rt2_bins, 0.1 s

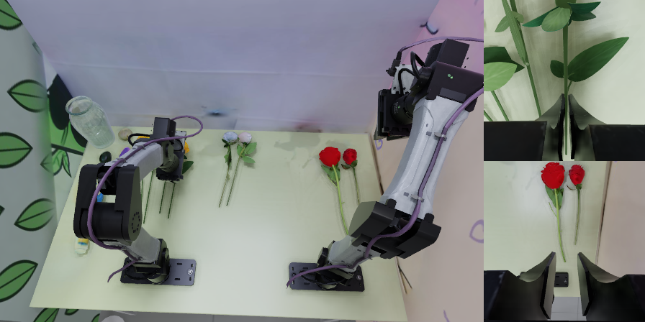R 271 -323 302, 47 1 -88, -1 -100 -1, 26. L 281 223 19, 33 -2 -95, -6 -100 0, 4. Camera -157 0 870, 52 1 -86, 3 -100 0

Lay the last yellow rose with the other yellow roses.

0 128 128 128 128 128 128 179 128 128 128 128 128 128 178
